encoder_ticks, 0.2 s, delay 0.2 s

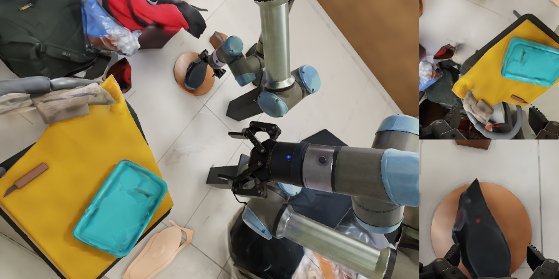R joints 54 -32 152 -212 -98 -104, 278 -280 143, -6 -13 -99, -93 36 1, 87. L joints 73 -127 111 -103 -82 -15, 367 266 776, 49 0 -87, -2 100 -1, 88. Camera 603 389 1247, -36 -27 -89, -86 -28 43
2659,1679,3776,-364,937,861,87,2882,598,3314,882,1110,1873,88

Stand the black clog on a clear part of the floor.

2614,1671,3786,-370,946,802,87,2882,598,3314,882,1110,1873,88
